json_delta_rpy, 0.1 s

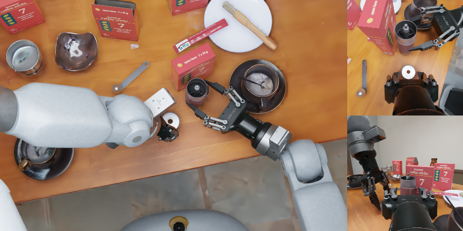R 426 -67 88, 66 74 -12, 75 -67 0, 66. L 378 6 21, 17 -29 -94, -86 -50 0, 61. Camera 118 20 1273, 21 -2 -98, -10 -100 0

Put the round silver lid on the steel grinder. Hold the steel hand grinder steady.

{"right": {"position": {"x": 1.4, "y": 1.5, "z": -0.1}, "rotation": {"roll": 0.1, "pitch": 0.0, "yaw": -0.1}, "grip": 0.64}, "left": {"position": {"x": -0.3, "y": 0.0, "z": -1.1}, "grip": 0.59}}
